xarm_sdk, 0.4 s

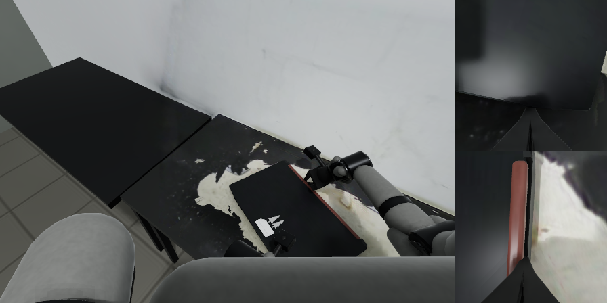R 552 -226 19, 33 40 -86, 50 -84 -20, 0. L 229 -85 19, 6 -51 -86, -62 -69 37, 0. Base. Camera 64 60 708, 68 0 -73, 0 -100 -1
right.set_servo_cartesian([551.5, -226.1, 19.5, -167.1, -28.2, 24.6])
right.set_gripper_position(0)
left.set_servo_cartesian([229.4, -85.4, 18.7, 157.0, -20.9, -33.3])
left.set_gripper_position(0)
base.move(0.0, 0.0, 0.0)

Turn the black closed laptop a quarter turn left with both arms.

right.set_servo_cartesian([546.4, -198.9, 16.0, -165.4, -28.2, 27.8])
left.set_servo_cartesian([224.2, -91.2, 21.8, 157.0, -21.5, -36.6])
base.move(-0.1, 0.1, 0.0)
